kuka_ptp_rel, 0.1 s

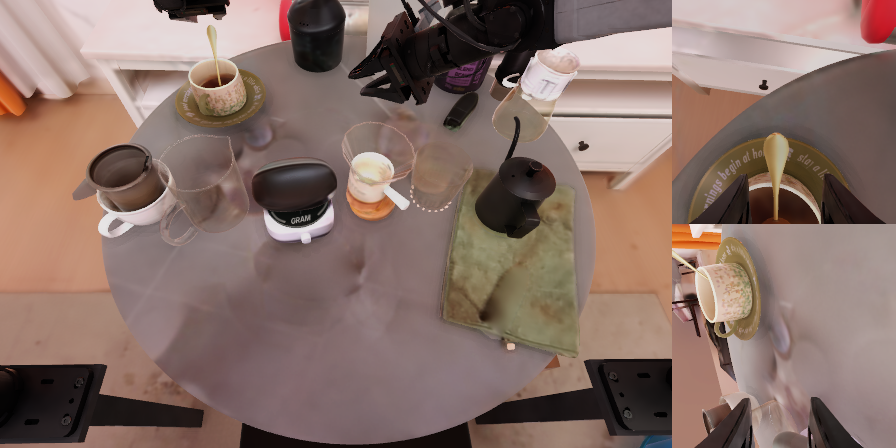R joints 34 119 86 -9 -25 66, 417 -29 128, 32 73 -60, -18 -58 -80, 29. L joints -22 135 128 -50 -17 -26, 560 225 149, 60 8 -80, 15 -99 2, 36. Camera -32 19 460, 51 -1 -86, -1 -100 1

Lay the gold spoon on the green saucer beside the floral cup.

R: GRIP(27.6)
L: PTP_REL {A1 0.04, A2 0.62, A3 0.03, A4 0.98, A5 0.03, A6 0.29}
L: GRIP(35.8)
